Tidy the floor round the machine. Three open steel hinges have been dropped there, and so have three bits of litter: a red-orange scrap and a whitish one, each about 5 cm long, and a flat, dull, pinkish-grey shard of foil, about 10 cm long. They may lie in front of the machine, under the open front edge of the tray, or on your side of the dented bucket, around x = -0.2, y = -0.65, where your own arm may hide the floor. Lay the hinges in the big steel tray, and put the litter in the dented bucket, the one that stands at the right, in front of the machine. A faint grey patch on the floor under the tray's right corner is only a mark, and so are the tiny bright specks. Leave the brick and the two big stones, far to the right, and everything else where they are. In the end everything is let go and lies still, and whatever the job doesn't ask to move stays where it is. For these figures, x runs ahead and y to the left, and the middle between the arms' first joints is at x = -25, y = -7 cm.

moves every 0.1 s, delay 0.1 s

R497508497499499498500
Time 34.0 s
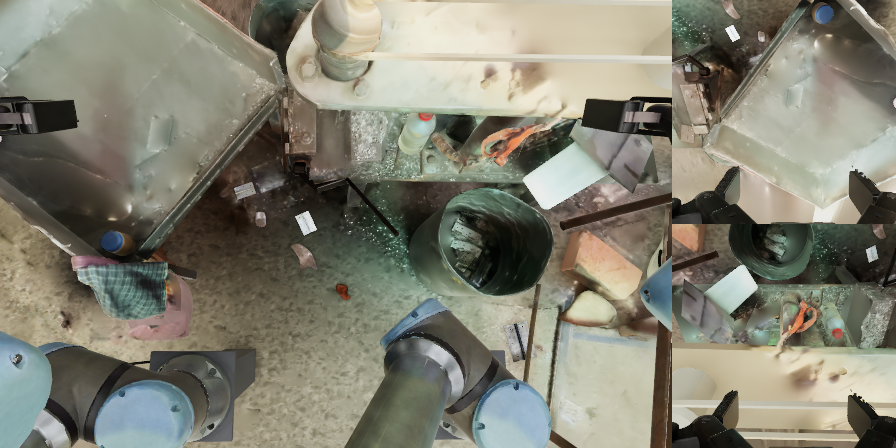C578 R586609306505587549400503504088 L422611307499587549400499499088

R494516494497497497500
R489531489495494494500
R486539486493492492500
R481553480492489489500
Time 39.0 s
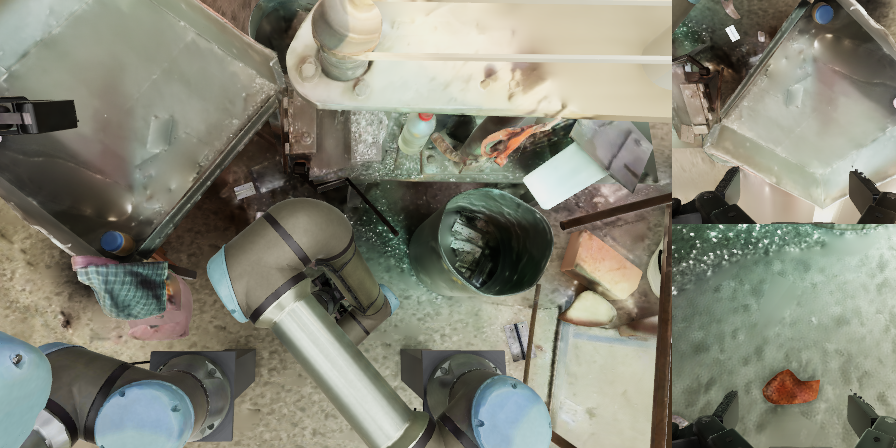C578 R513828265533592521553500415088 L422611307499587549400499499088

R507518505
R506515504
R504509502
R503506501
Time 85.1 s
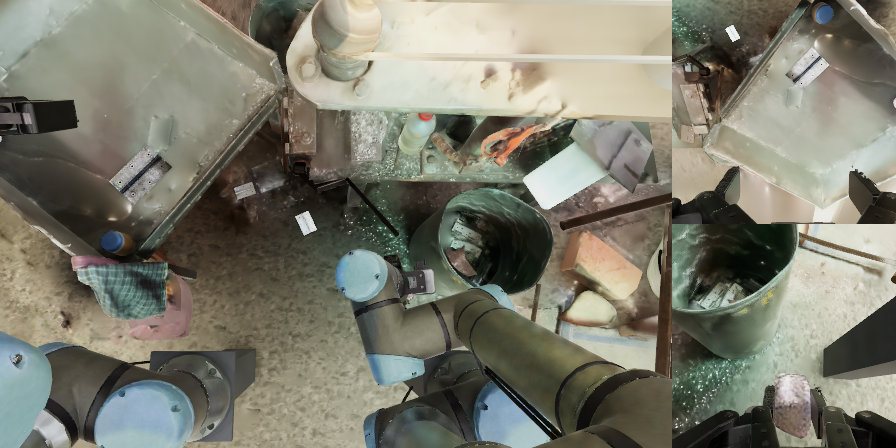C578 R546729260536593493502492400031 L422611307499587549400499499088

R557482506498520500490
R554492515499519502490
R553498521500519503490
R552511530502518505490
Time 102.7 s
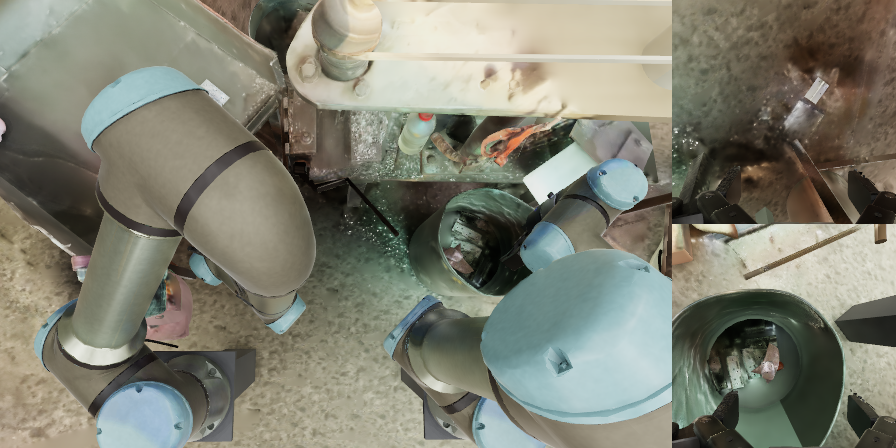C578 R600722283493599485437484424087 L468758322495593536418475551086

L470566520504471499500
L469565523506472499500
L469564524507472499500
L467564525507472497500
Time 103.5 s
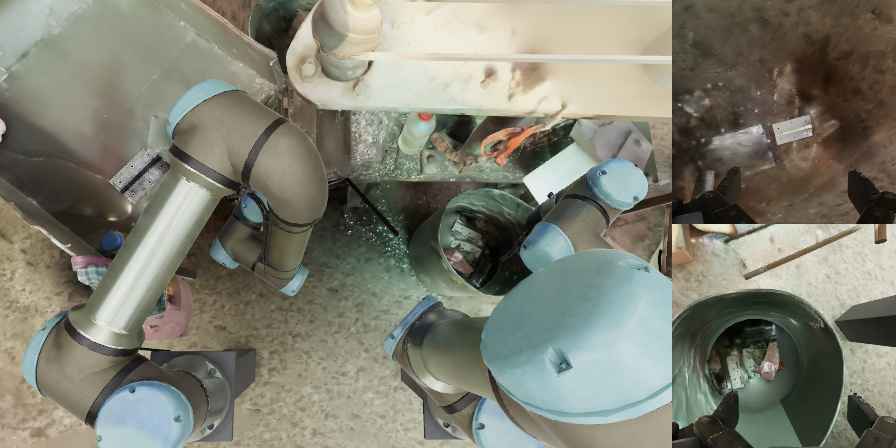C578 R600722283493599485437484424087 L445804338478591534403484481086

L480537514493487484500
L488527509496494490500
L493523506497496494500
L498513501
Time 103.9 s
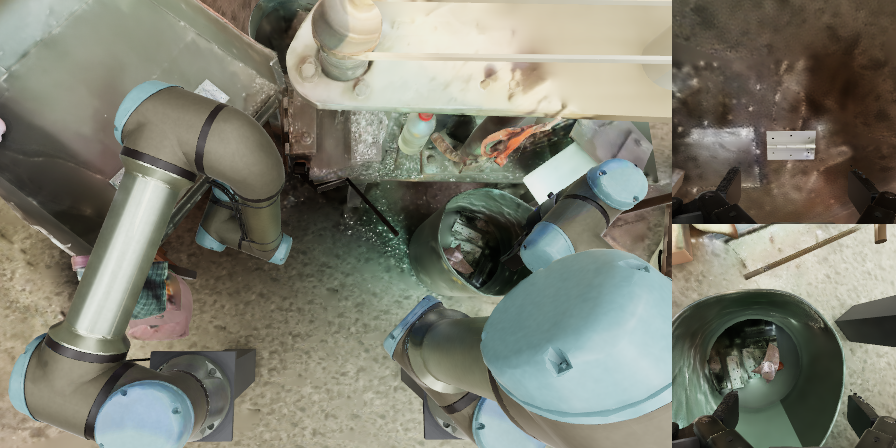C578 R600722283493599485437484424087 L438816343490596525406499467086

L498506500
L499502498
L500502498
L500501498
L500501498
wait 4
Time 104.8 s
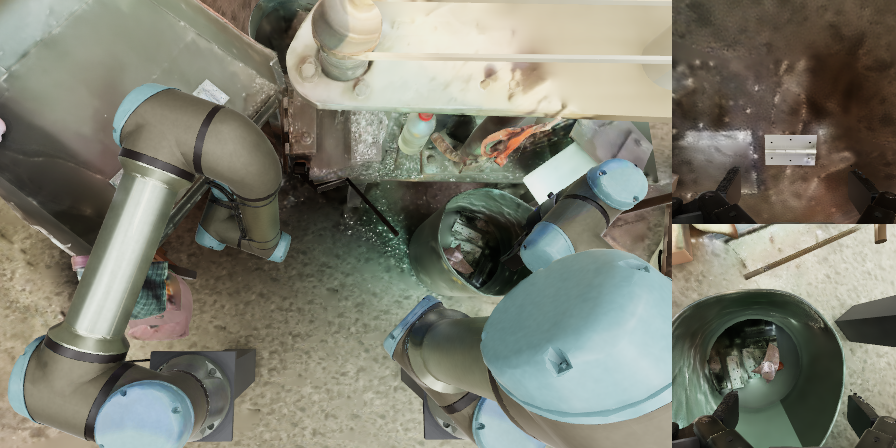C578 R600722283493599485437484424087 L438819343491597524406500466086

hold
L500507502
L499513504
L498522506
L497525507
L497527507
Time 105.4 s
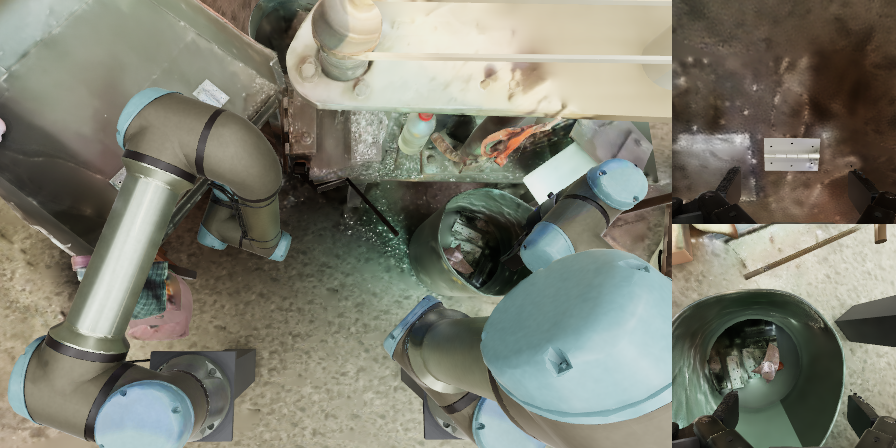C578 R600722283493599485437484424087 L437825345491597524406500466086

L497525507
L498521506
L498517505
L499510503
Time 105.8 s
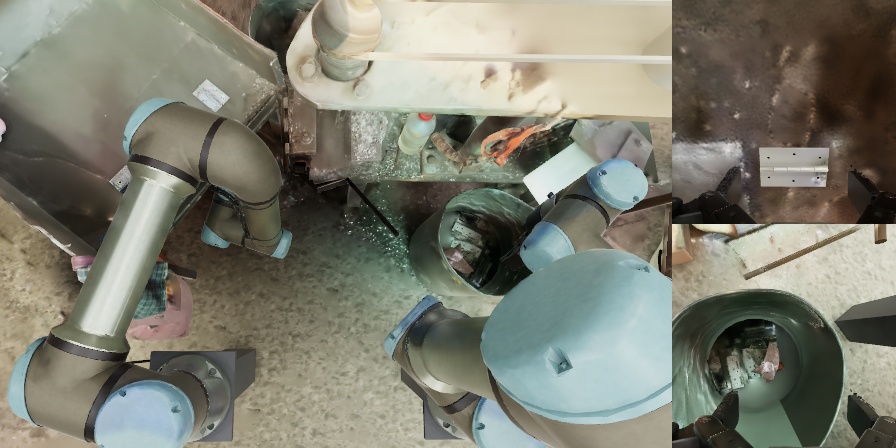C578 R600722283493599485437484424087 L437833347491597524406500466086

L499506502
L499502501
hold
hold
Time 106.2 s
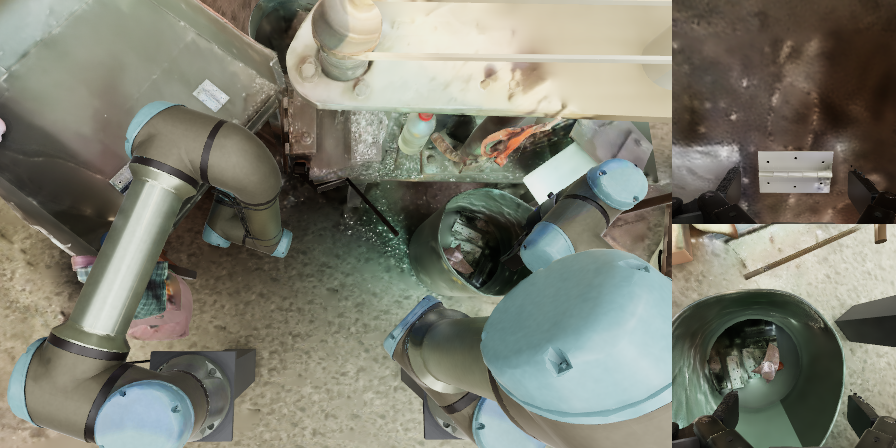C578 R600722283493599485437484424087 L436835347491597524406500466086

hold
hold
L500500500500500500464
L500500500500500500464
L500500500500500500466
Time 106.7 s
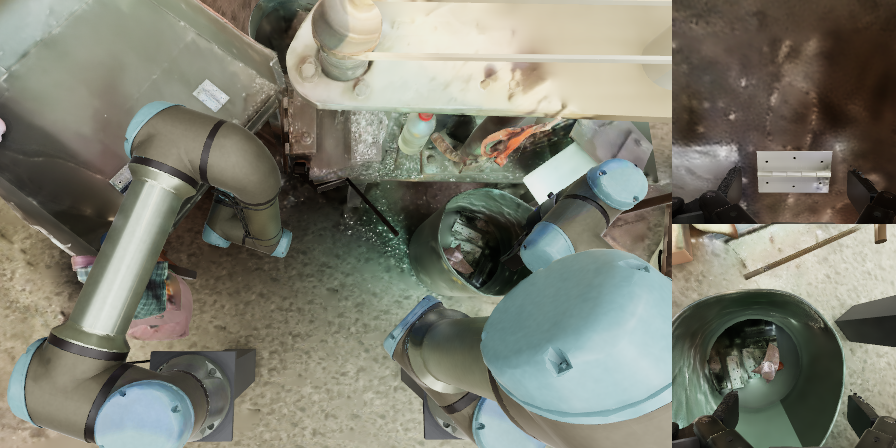C578 R600722283493599485437484424087 L436835347491597524406500466069

L500500500500500500482
L500500500500500500491
L500500500500500500491
L500500500500500500491
hold
L501491498
L502482495
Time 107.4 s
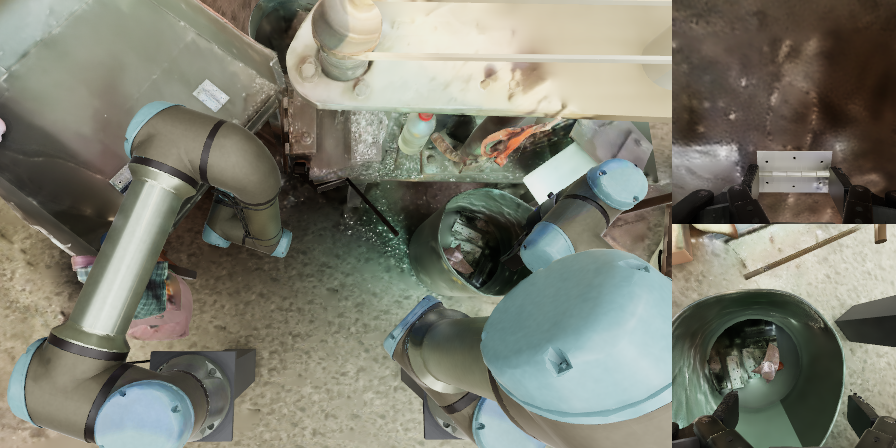C578 R600722283493599485437484424087 L436835347491597524406500466060

L505465490501499501490
L509455486501498503490
L512443477502495508490
L515436471503493511490
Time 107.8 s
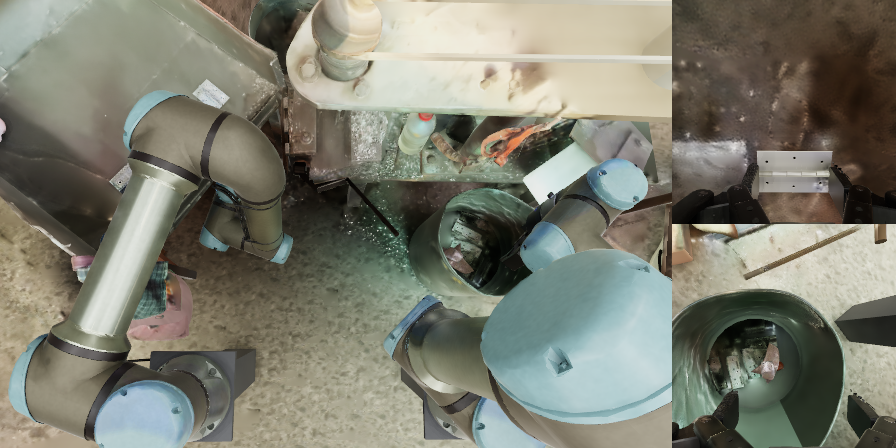C578 R600722283493599485437484424087 L439820341487596524407496464060

L516431468504492510490
L515430469503492507490
L515429469500492503490
L515428469497492500490
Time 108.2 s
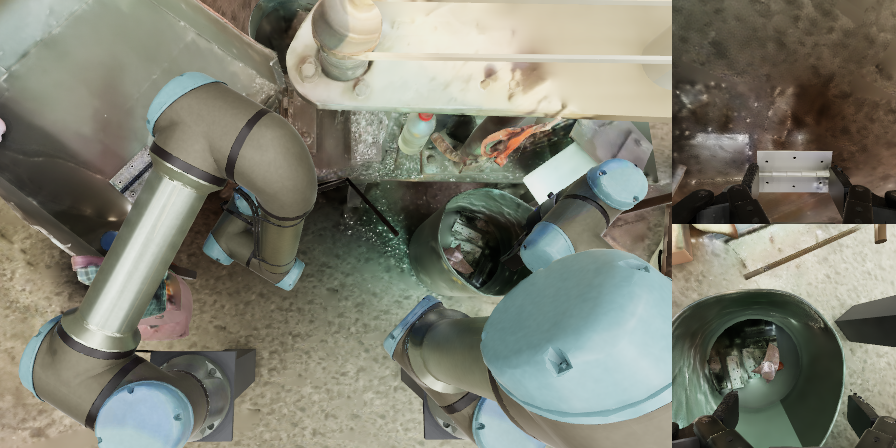C578 R600722283493599485437484424087 L443799330475594524411488455060

L516428471495492497490
L517428472495492495490
L518427476495492494490
L517426479495493493490
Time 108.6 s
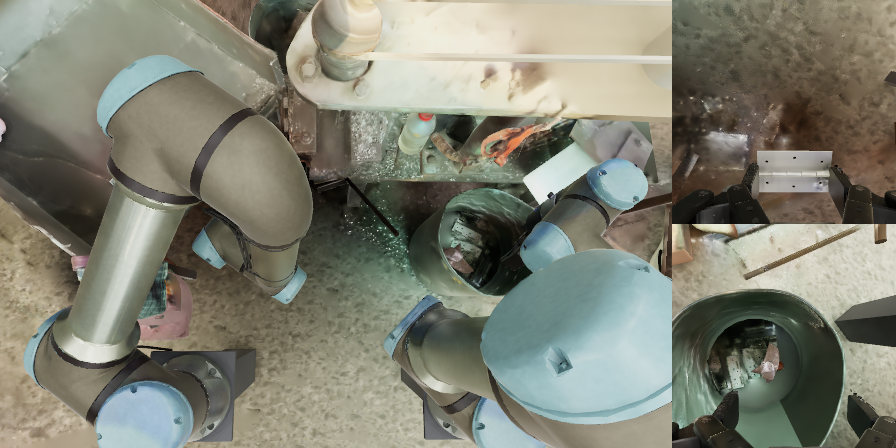C578 R600722283493599485437484424087 L449773319476596516416487447060

L516424484495494491490
L515423487495495490490
L513422492495496489490
L510422496495497490490
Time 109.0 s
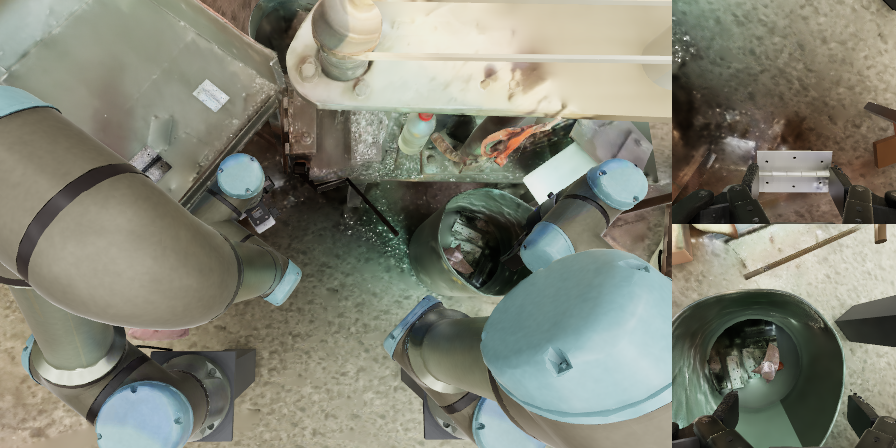C578 R600722283493599485437484424087 L455742312487599507419493441060

L505424502496499490490
L501427506497500491490
L493439512499503493490
L488449516501506495490
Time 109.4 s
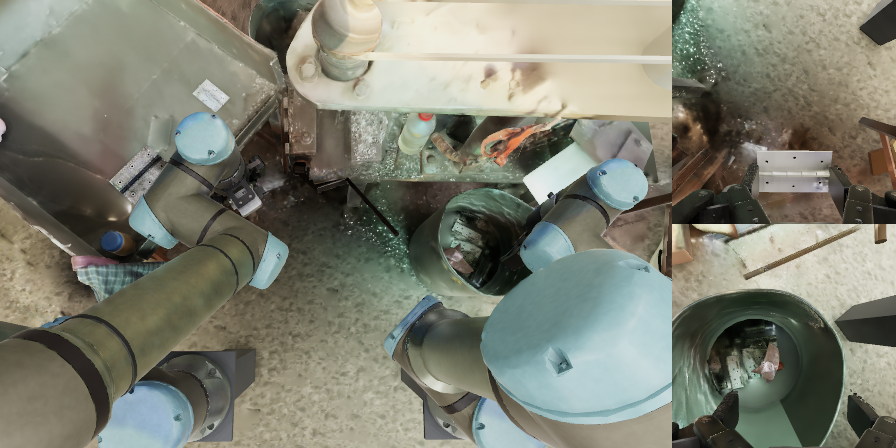C578 R600722283493599485437484424087 L456718313497600502419499441060

L477462525504510498490
L470469530506512499490
L458478542508516502490
L451483549510519504490
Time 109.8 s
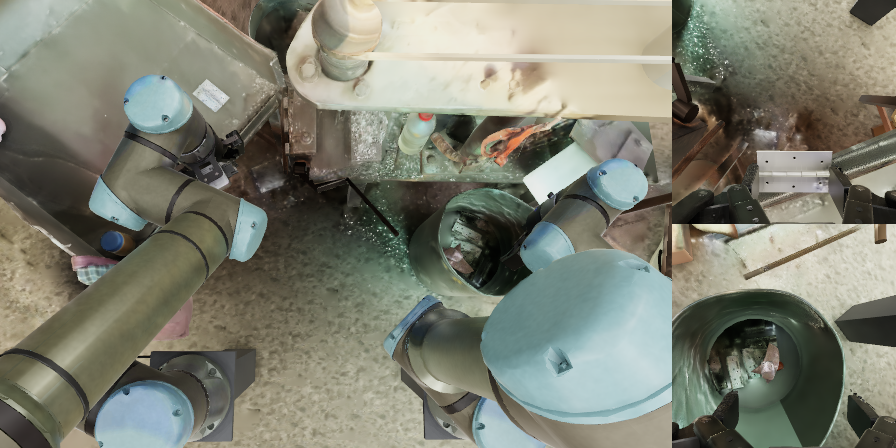C578 R600722283493599485437484424087 L445704324501600508411504454060

L449492551511519506490
L452498546511518506490
L461507536509514505490
L469513529507512504490
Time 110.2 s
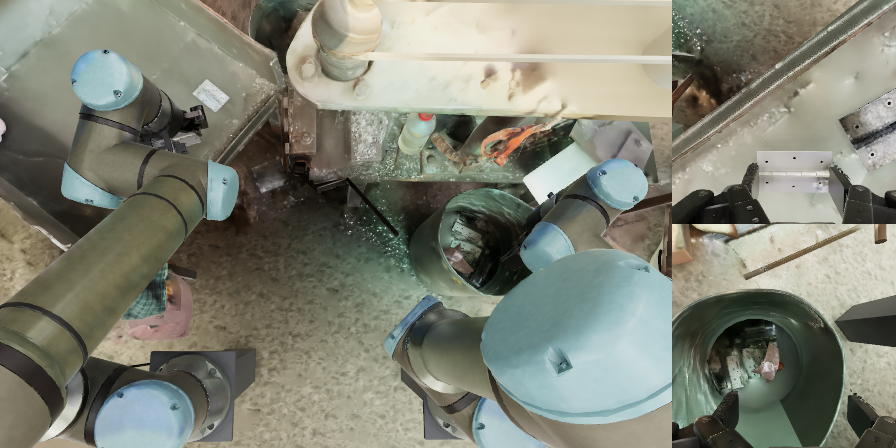C578 R600722283493599485437484424087 L429702339497598520403502474060

L481523517504507503490
L488529511502504502490
L495526503
L497520501
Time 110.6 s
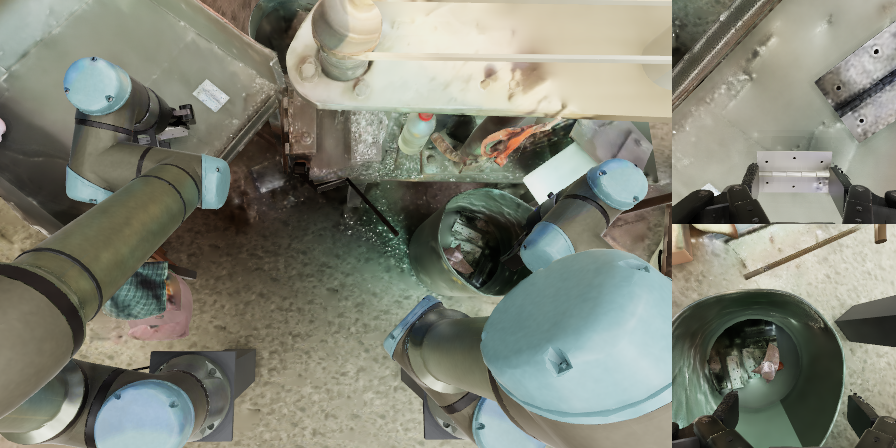C578 R600722283493599485437484424087 L422712346496597525401500483060

L499509499
L499504499
hold
hold
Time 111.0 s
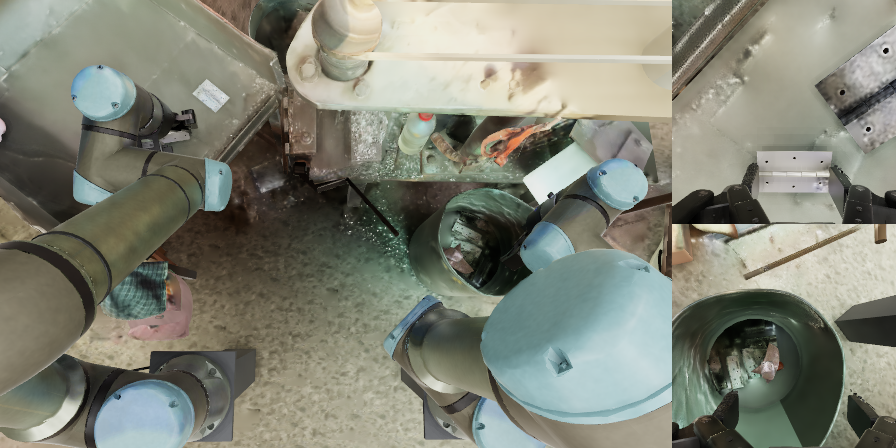C578 R600722283493599485437484424087 L422714345496597525401500483060

hold
L500499500501500500520
L500498501501500500520
L500497501500500500520
L500496500500500500510
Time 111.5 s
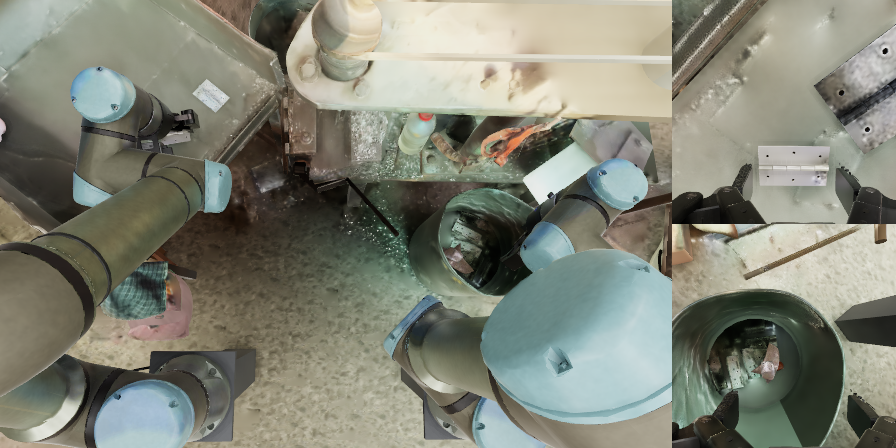C578 R600722283493599485437484424087 L422714345496597525401500483080

L500491500
L500487500
L500476500
L500467501
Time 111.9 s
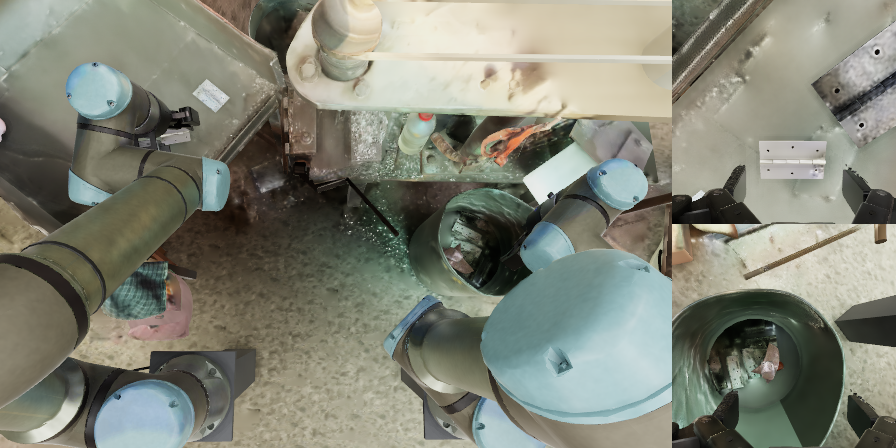C578 R600722283493599485437484424087 L422711345496597525401500483079

L500456501500500500508
L500453501500500500508
L501454501500500500508
L501459501
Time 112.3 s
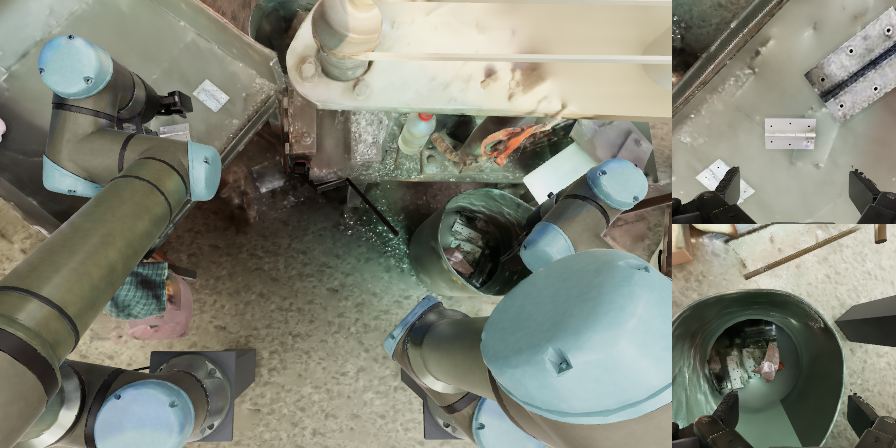C578 R600722283493599485437484424087 L422695345496597525401500483088

L500469501
L500477501
L500490501
L501495501
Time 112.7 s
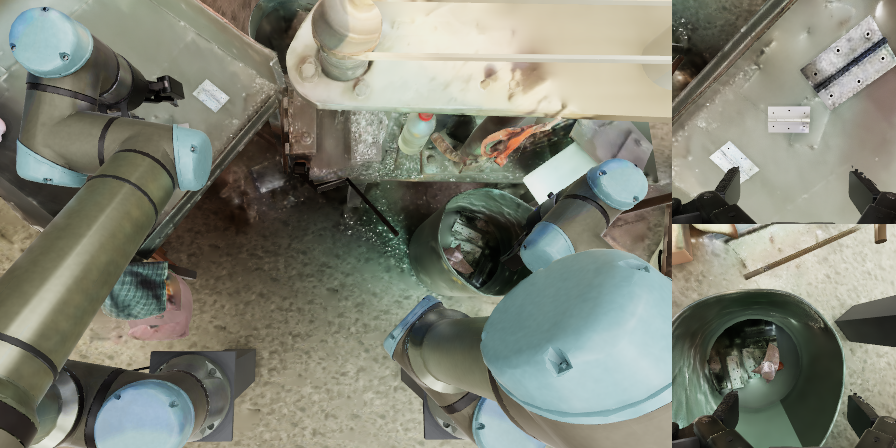C578 R600722283493599485437484424087 L422684345496597525401500483088

hold
hold
hold
hold
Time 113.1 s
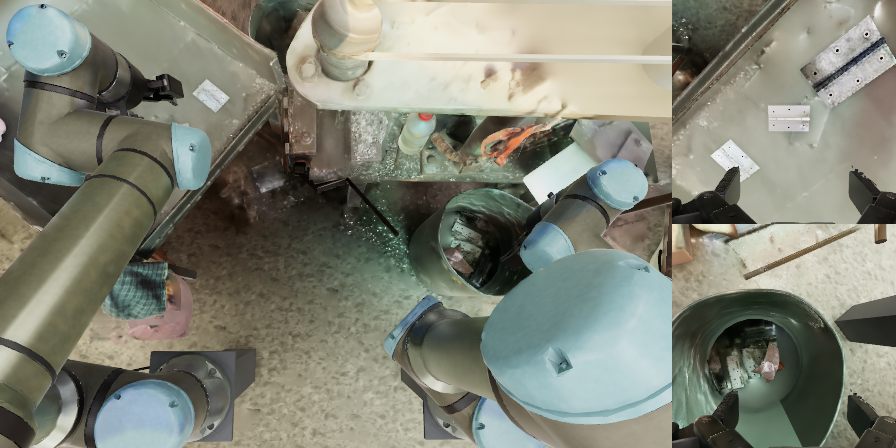C578 R600722283493599485437484424087 L422684345496597525401500483088

hold
hold
hold
hold
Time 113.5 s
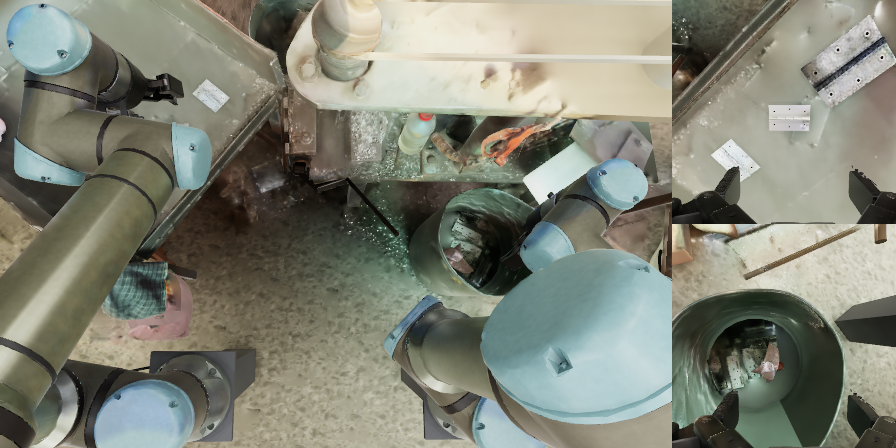C578 R600722283493599485437484424087 L422684345496597525401500483088

hold
hold
hold
hold
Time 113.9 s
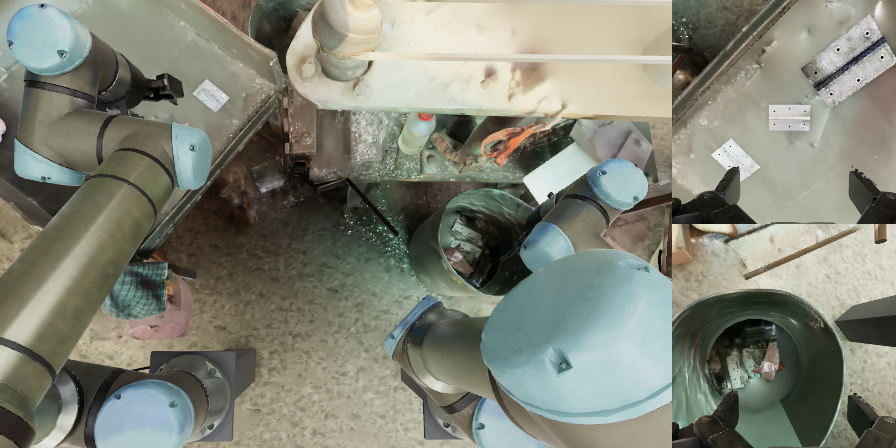C578 R600722283493599485437484424087 L422684345496597525401500483088

done
